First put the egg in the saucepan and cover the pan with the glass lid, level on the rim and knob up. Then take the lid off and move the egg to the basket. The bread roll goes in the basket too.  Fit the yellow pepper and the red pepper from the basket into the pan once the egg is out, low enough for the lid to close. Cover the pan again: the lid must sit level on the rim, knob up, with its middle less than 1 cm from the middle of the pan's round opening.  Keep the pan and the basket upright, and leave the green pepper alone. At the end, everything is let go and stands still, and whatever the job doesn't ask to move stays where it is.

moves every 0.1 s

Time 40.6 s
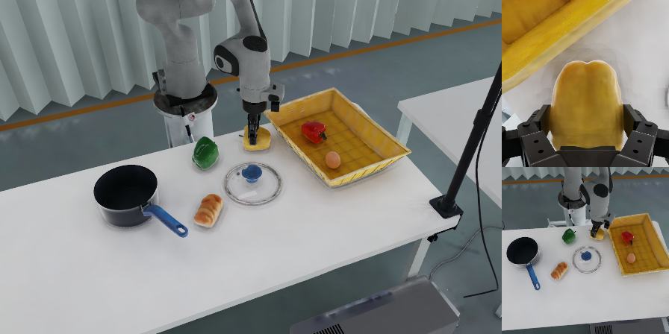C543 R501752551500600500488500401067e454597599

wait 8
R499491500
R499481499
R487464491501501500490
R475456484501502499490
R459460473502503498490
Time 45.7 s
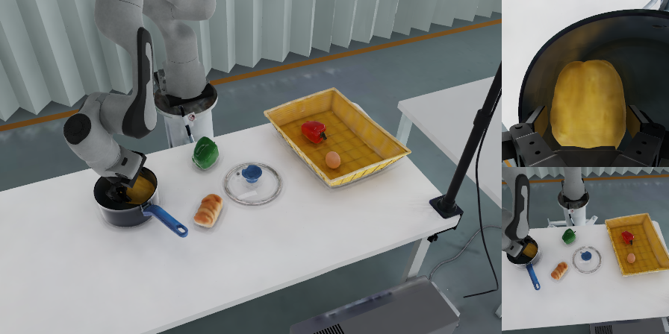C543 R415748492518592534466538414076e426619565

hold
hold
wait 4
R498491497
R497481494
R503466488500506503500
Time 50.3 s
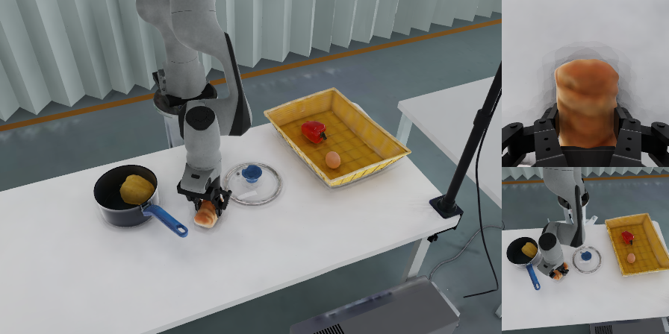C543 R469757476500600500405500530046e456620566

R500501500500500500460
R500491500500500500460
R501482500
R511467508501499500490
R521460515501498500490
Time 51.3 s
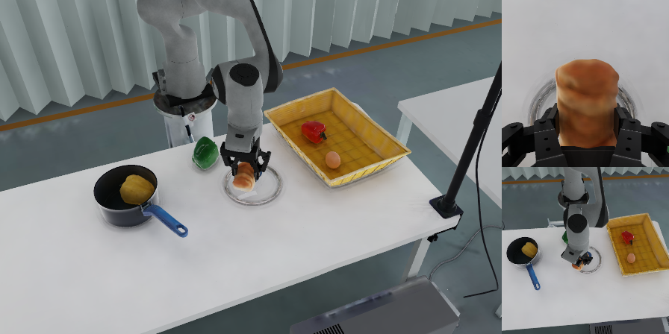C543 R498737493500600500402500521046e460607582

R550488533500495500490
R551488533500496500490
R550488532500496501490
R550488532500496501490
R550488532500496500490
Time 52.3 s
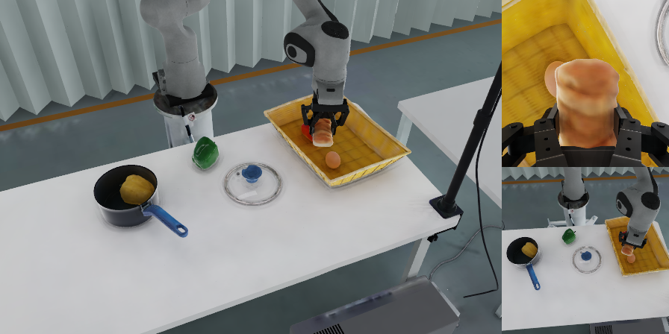C543 R554728529501600500400501503046e474606594

R552503531500496501490
R548506528499496501490
R545507525499497501490
R531506516500498500490
R521504510
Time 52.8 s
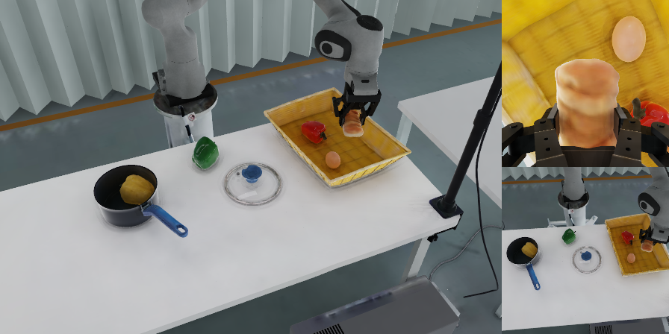C543 R576732543500600500400500496046e484613594

R507500502
R502499501
hold
hold
hold
R500509500
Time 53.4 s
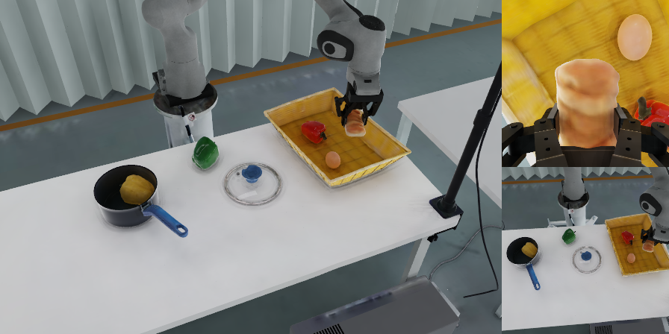C543 R577732543500600500400500497046e485613594

R500520500
R500536500
R500543499
R501536499
R502525499
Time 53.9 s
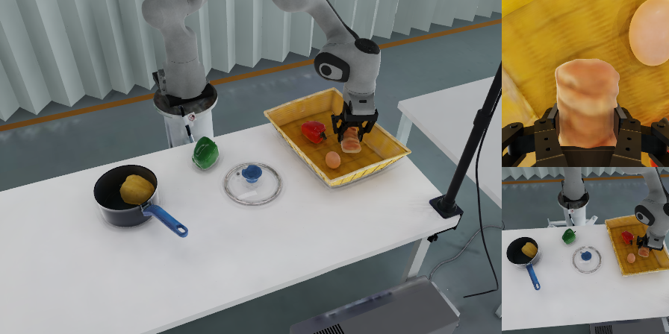C543 R576750543500600500400500497046e490621590

R502513499
R501510499
R501506499499499500528
R501502499499499500528
R501500499500500500528
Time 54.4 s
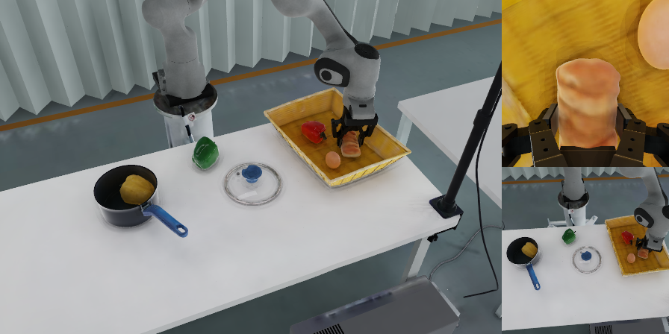C543 R577753543500600500400500496058e492623589

R500500499500501500521
R500500500500500500512
hold
hold
hold
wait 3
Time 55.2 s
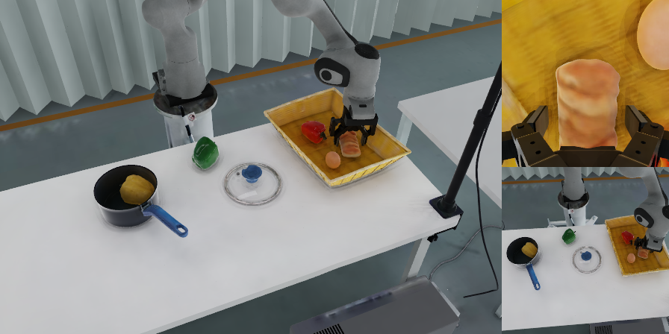C543 R577753543500600500400500496074e492623589

R500489500500500500511
R499477500500500500511
R488458506501492500508
R477449512501485501500
R457456520501474500500
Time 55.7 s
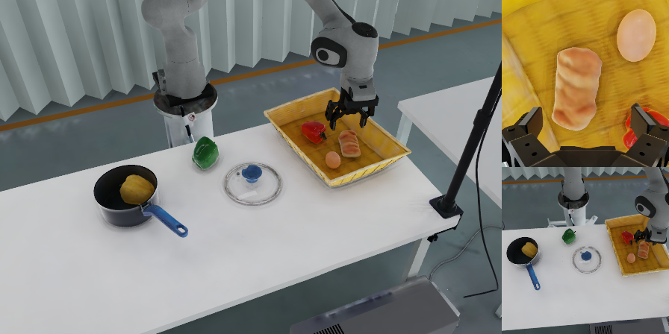C543 R571736546500600500402500478085e482612594

R446467526500465500500
R441483529500464500500
R445487526500464499500
R461493519501474499500
R472496513501484499500
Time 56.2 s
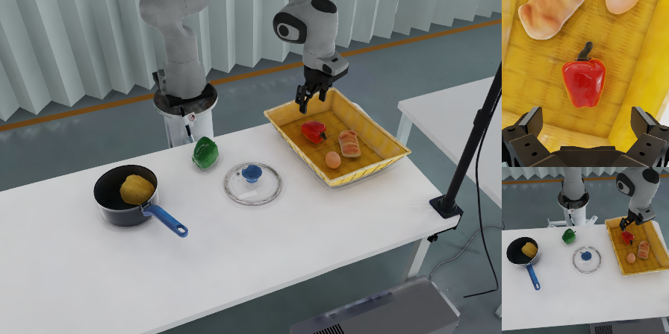C543 R545727558500600500431500427085e463597607

R490499505500492500500
R498500502
hold
hold
hold
hold
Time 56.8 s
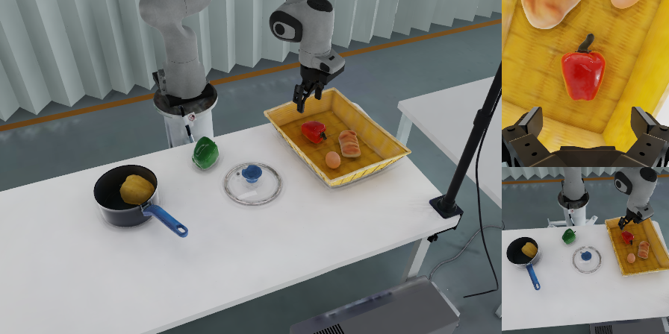C543 R544727559500600500434500425085e462596607

hold
hold
R502513501500502500492
R504526502500504500492
R504541502500503500494
R503545500
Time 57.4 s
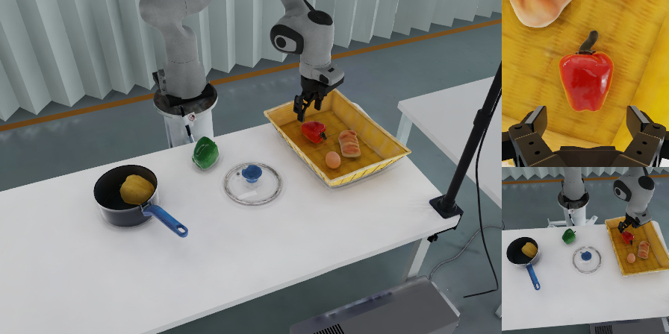C543 R545739560499600501431500427077e467600602

R502533498
R501521498
R501505499499500500460
R500501500499500500460
R500500501500500500460
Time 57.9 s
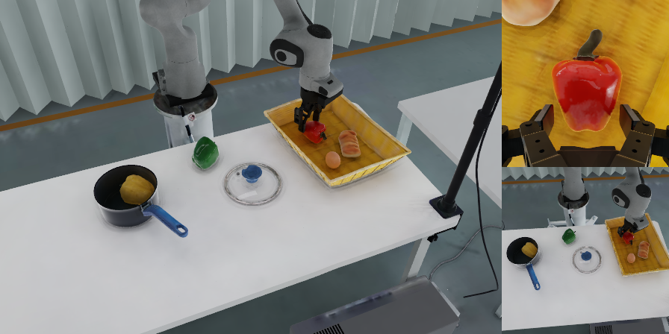C543 R545747559500600500431500427059e472604597

R499500500500500500460
R499500500500500500460
R499501501500500500460
R499501500500500500460
R499501500500500500460
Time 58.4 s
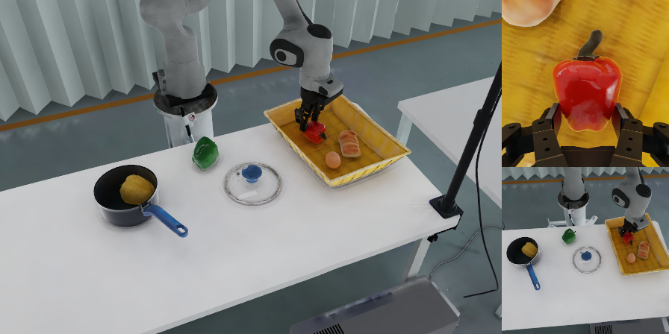C543 R545747559500600500431500427049e471603598

R499491500
R499482500
R494464496500504500490
R489454493500507500490
R472455483500516500490
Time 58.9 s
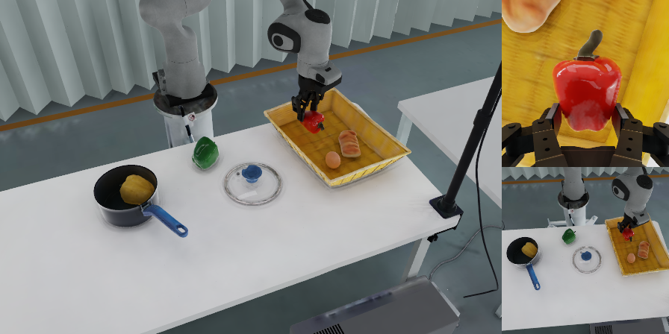C543 R541732557500600500424500434049e463598605

R461463476500523499490
R451476469499527499490
R450483468499529499490
R449489468499530499490
R448491466500531499490
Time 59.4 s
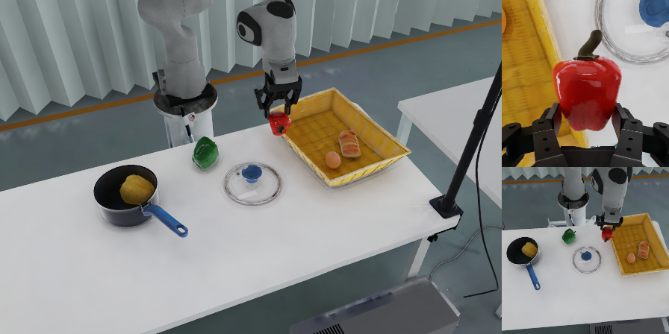C543 R515722540501600499401501484049e450593613

R448491466500530499490
R450491467500530499490
R449490467499531499490
R449491467500531500490
R449491466500530500490
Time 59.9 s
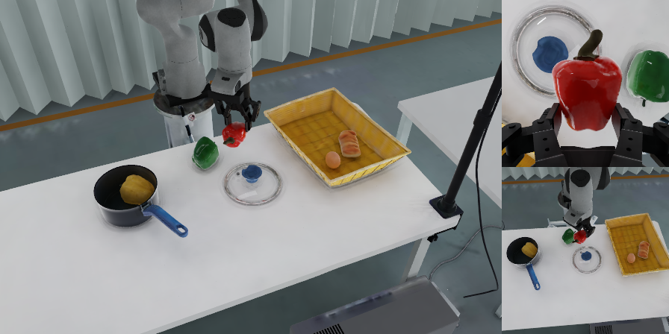C543 R487718522503600498409503542049e444592613

R449491465500530499490
R449491465500530499490
R449492465501530499490
R451493464501531499490
R450496464501531499490
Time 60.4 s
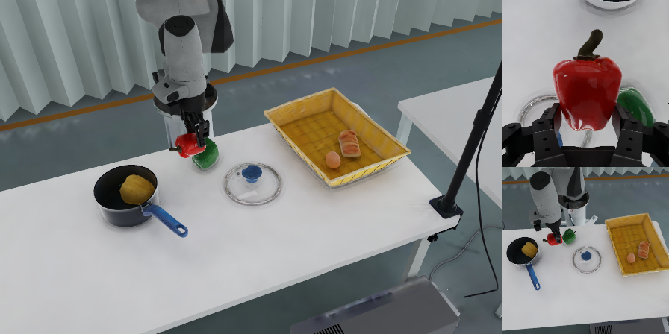C543 R461715505504600497444505583049e441593608

R449499465501530499490
R450500464501530498490
R449502463501531498490
R449505464501531499490
R454506466501528499490
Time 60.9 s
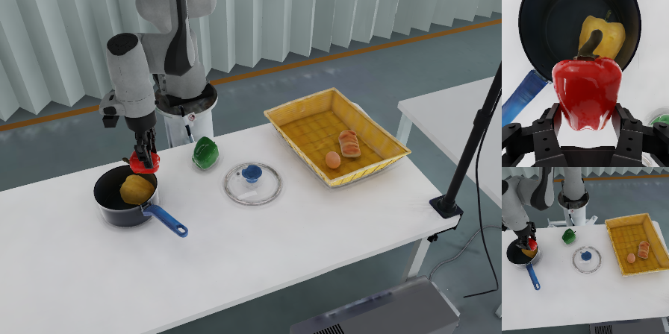C543 R430717485504600496506504600049e439598592

R459506468501525498490
R470504477501518498490
R480502484501512499490
R495499493500506500490
R500497497
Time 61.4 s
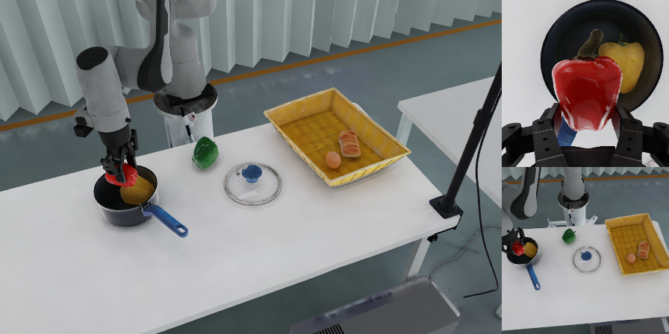C543 R418720477505600496531502595049e437603583

R501498500
R500498500
R500498499
R500498499
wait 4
R498502499496500495490
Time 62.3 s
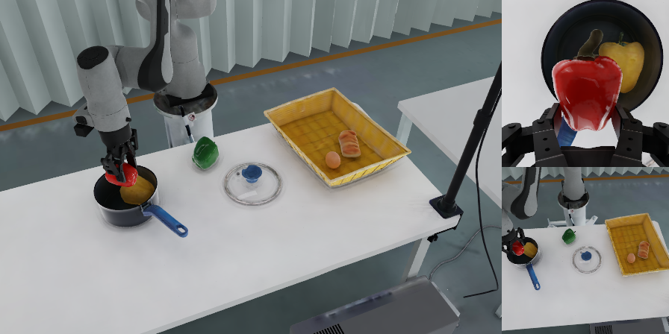C543 R418719476506600495531503595048e437603583

R496504498492500490490
R490509497487499484490
R490512496485499481490
R493520495486500483490
R495527496489500487490
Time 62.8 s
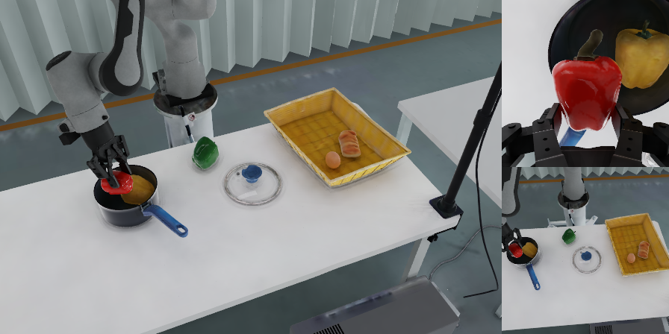C543 R414726475532591474533514593048e430604582

R500536496494499494490
R500539497498500498490
R500533497
R500525497
R499514499
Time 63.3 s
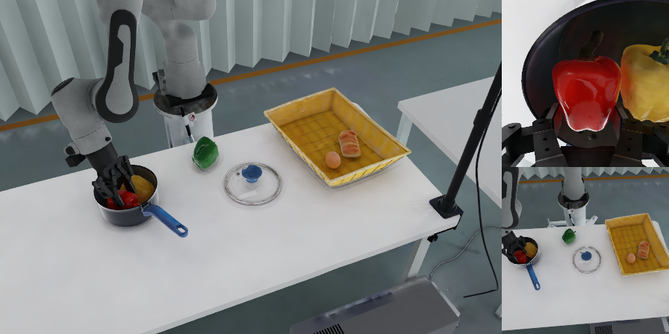C543 R414742475536589472534516593048e427611573

R499510499
R500505498499500500514
R499502498499500500508
R499501499499500500508
hold
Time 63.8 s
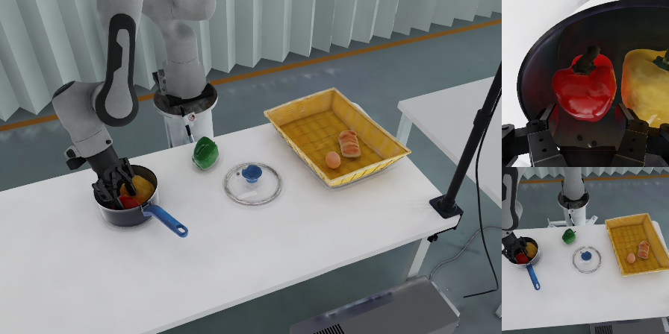C543 R414744474535589471534516593056e427612572

hold
hold
hold
hold
hold
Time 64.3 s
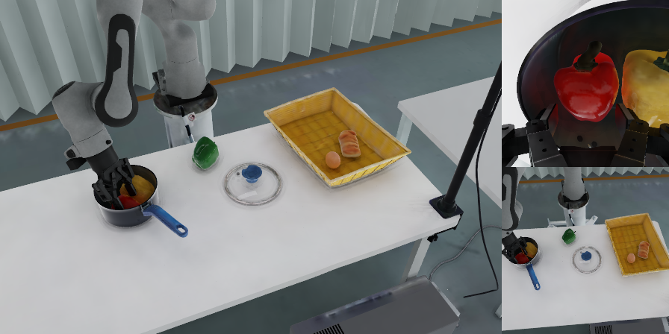C543 R414744474535589471534517593056e427611573

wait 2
R500491504
R500481508501500501500
R517471516503500503500
R535470520505500505500
R553475522506500507528
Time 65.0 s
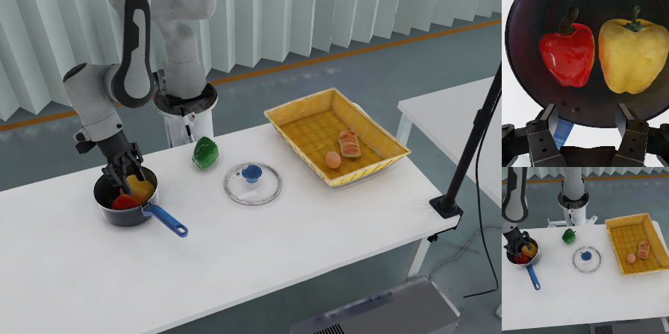C543 R424733480532591475533515593058e432604582

R555478522506500508528
R555480522506500508525
R554481521506501508516
R555482521506501508507
R555483521506501508500
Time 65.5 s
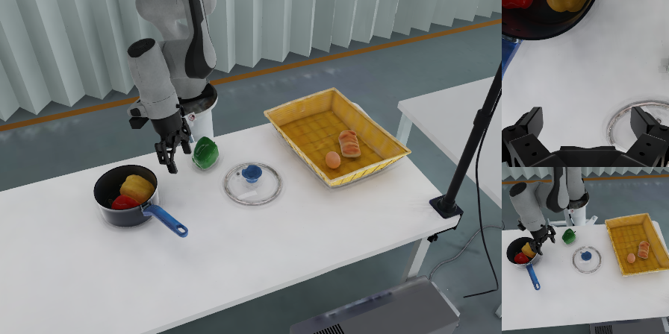C543 R455723491519597485531509595085e442597595

R556487521507501507500
R557492521507501508500
R557503519506500508500
R557508518505500508500
R551517516505501507500
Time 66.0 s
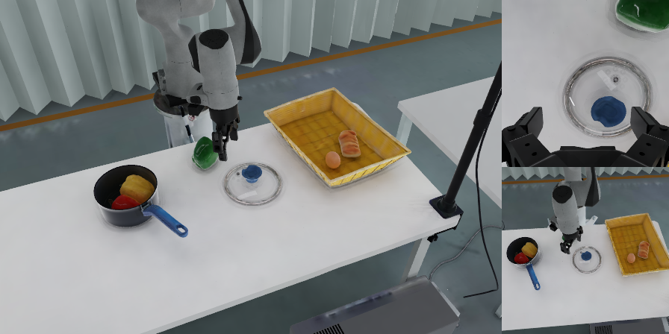C543 R486723502506600495530503595085e449596598

R545520514505501507500
R530516509504501505500
R519511505502501503500
R505503500
hold
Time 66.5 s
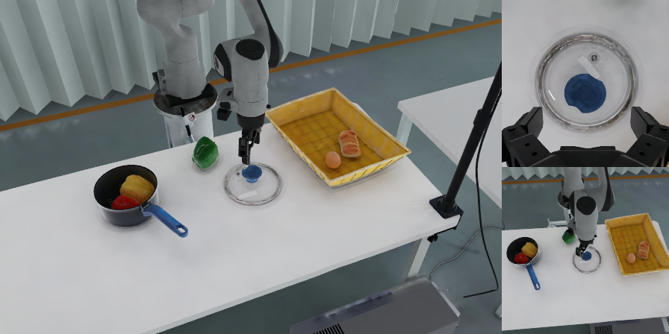C543 R499730506500600500530500595085e455600593

hold
hold
hold
hold
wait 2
R501513500
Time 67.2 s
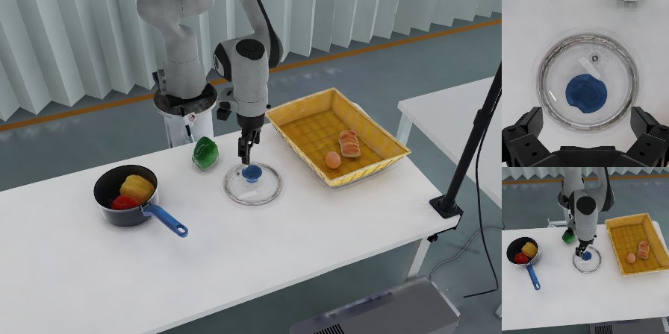C543 R498730506500600500531500595085e455600592

R502526499
R502542498
R501546498
R501533499
R501520499
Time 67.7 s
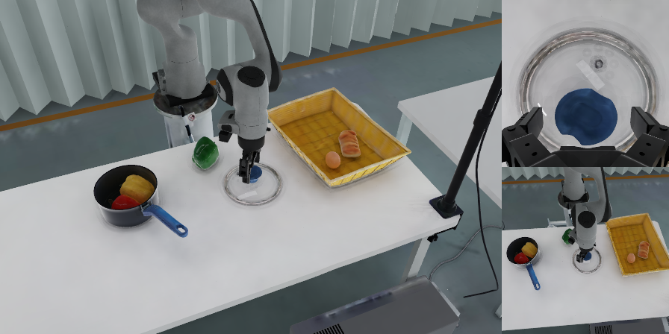C543 R498749506500600500531500595085e461607582

R501505499500500500460
R501502499500500500460
R501500499500500500460
R500500500500500500460
R500500500500500500460
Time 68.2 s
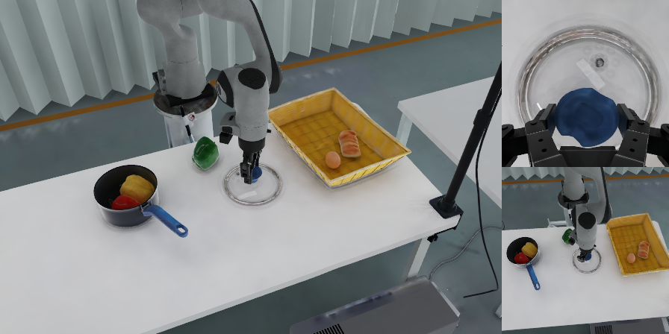C543 R499749506499600500530500595058e461607582

R500501501500500500460
R500501501500500500460
R500501501500500500460
R497491500
R495481499
R478468494500496500490
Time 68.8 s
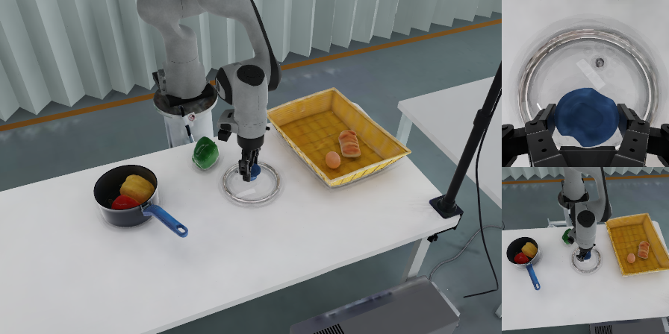C543 R497745505499600500529500596058e459606584

R462462491500494500490
R445465487500493500490
R442468486500491500490
R443471486501491500490
R441472486501491499490
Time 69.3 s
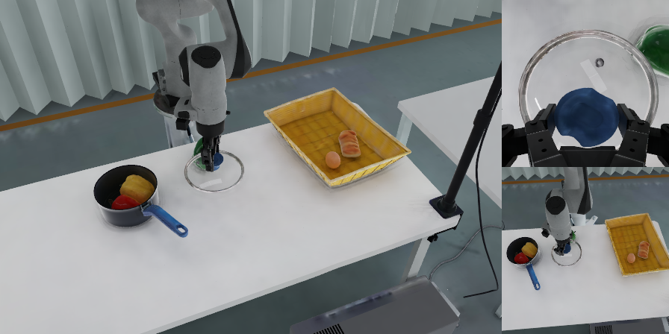C543 R468729498499600500515500599058e447599592

R441472485500491499490
R441472485500491499490
R442476485500490500490
R440479484500490500490
R438486483500491500490
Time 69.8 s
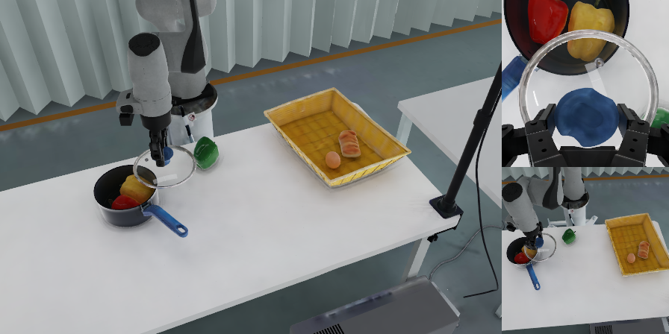C543 R435717490499600500498500600058e439597594

R437491483501491499490
R441499483500491499490
R445503484500491499490
R462504489500493500490
R476503491500496500490
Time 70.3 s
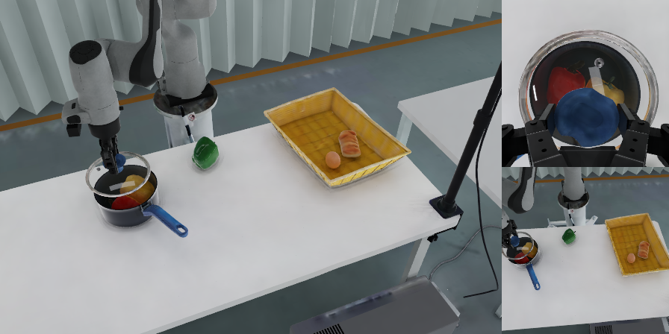C543 R408718483499600500484500599058e434601587

R492500495
R498498498
R500497499
R500497499
R500497499
R500497500
R500498500
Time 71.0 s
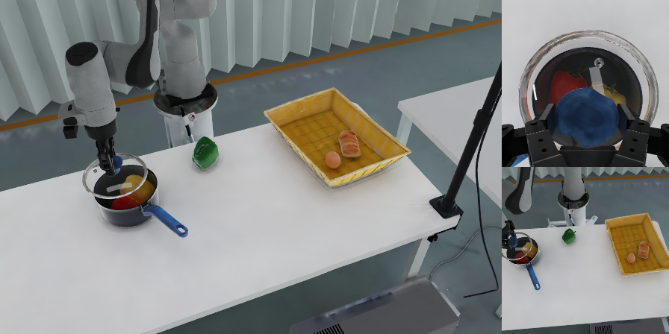C543 R407718482499600500483500598058e434601585

hold
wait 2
R506507501499500502490
R511514501499500504490
R513521502499500505490
R509522501499500505490
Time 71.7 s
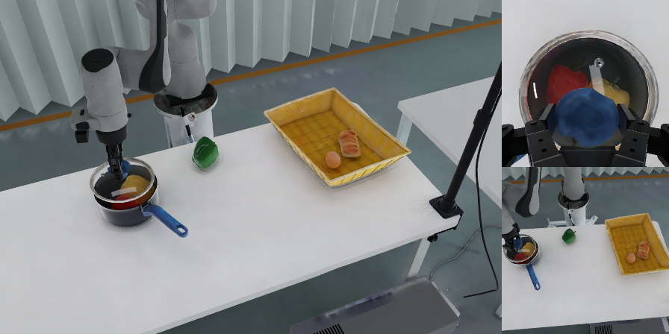C543 R411724483495600499482500598058e435602584

R501516500499500503490
R499512500
R501504499
R504502499
R504501500500500499490
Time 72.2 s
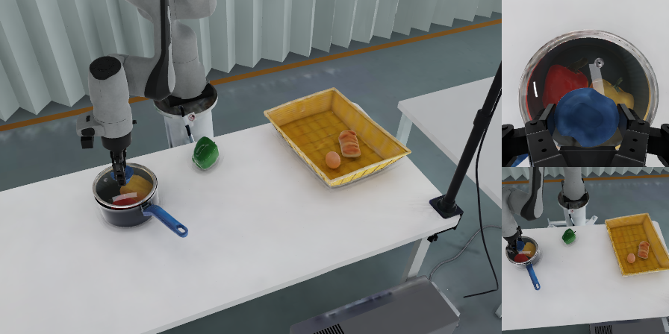C543 R412728483493600499482500598058e436603582

R501503500500500497490
R498505500501500495490
R497506499501500494490
R499503499501500497527
R501500499500500499527
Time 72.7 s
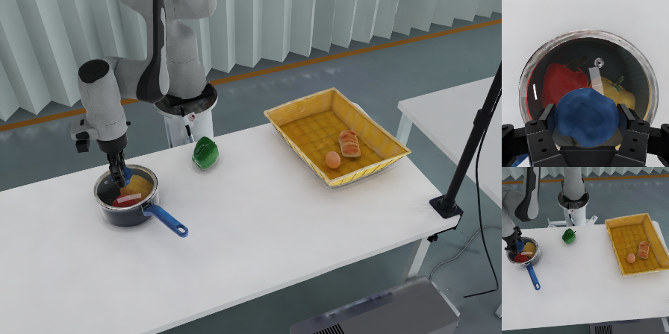C543 R411730483500600500482500598061e434604581

R502499500500500500527
R500500500500500500521
R500502501501500501512
hold
hold
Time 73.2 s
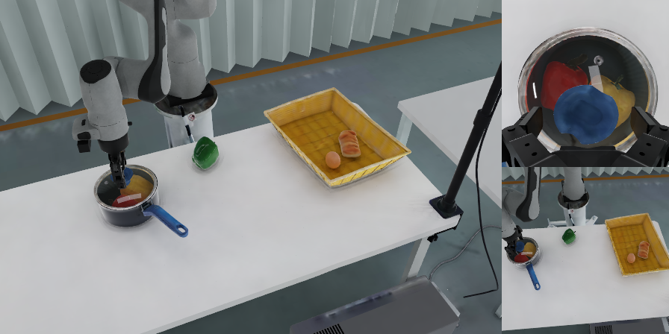C543 R412730483499600500482500598085e434604581

hold
hold
hold
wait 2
R499488500
R499476500
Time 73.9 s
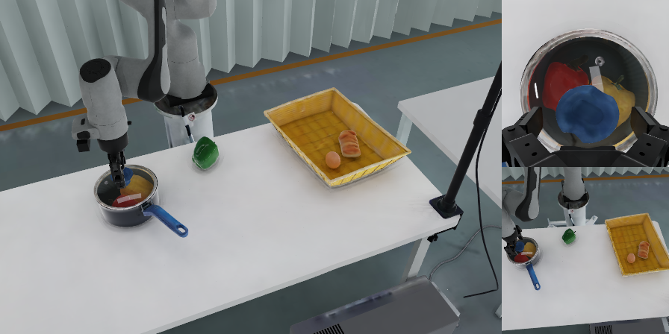C543 R412727483499600500482500598085e435604582

R500468501
R501472501
R501488501
R500498500
R500502501
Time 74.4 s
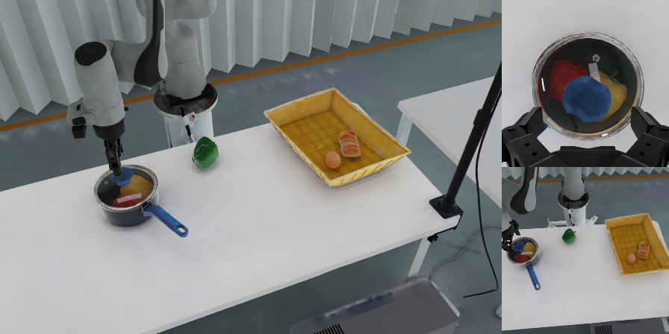C543 R412718483499600500482500598085e435601586

hold
hold
hold
hold
hold
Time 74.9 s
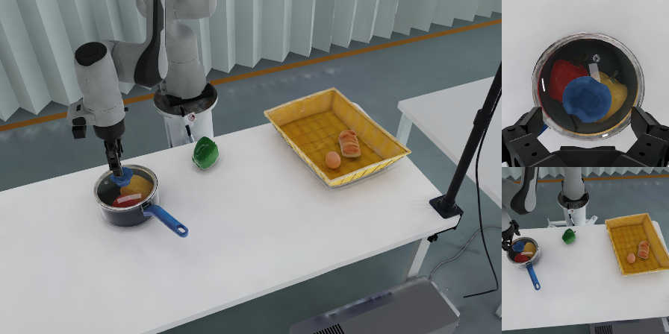C543 R412719483499600500482500598085e435601586

hold
hold
hold
hold
hold
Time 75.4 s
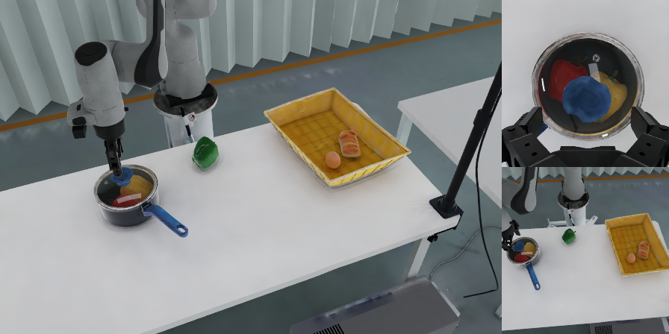C543 R412718483499600500482500598085e435601586

hold
hold
hold
hold
hold
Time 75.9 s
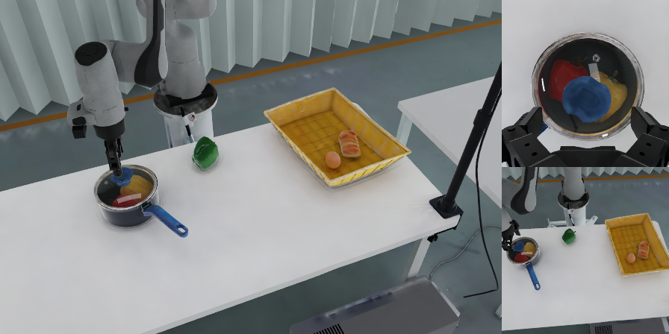C543 R412718483499600500482500598085e435601586

done
